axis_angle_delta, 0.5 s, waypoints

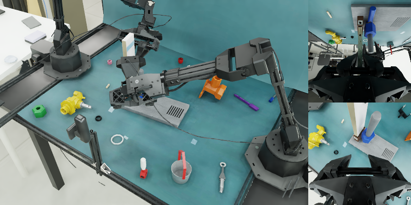R -97 32 97, 46 38 -81, 65 -76 1, 64. L 1 106 181, -70 -10 -71, 14 -99 0, 16. Camera -682 -439 796, 61 40 -69, 55 -84 0

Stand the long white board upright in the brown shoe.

right position: 0.0 0.0 0.0; gripper: 6.5
left position: 0.0 0.0 -0.6; rotation: -0.34 0.60 -0.72 0.8; gripper: 0.0
